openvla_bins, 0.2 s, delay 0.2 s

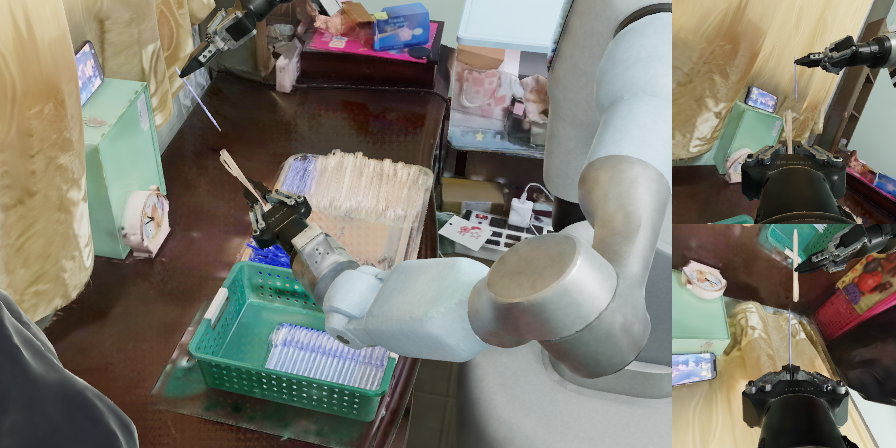R -211 -211 1135, -69 72 -9, 40 29 -87, 2. L -133 -60 1199, -56 -56 61, 78 -61 15, 9. Camera 954, 0 -77 -63

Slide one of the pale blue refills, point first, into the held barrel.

127 131 126 128 128 128 0 128 128 128 128 128 128 0
